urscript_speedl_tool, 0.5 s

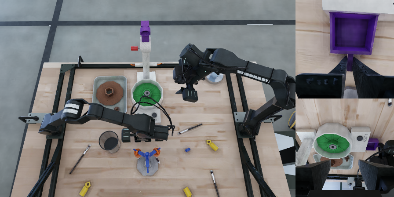R 122 801 425, -50 87 0, 3 1 -100, 52. L -30 995 253, 0 100 9, 100 0 4, 8. Camera 1020, -1 91 42, 100 1 0

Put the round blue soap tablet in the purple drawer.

speedl(in_tool([0.000, 0.000, 0.000, 0.00, 0.00, 0.00]), a=5) # right
rq_move(88) # right
speedl(in_tool([0.001, -0.001, 0.002, 0.00, 0.00, 0.00]), a=5) # left
rq_move(170) # left
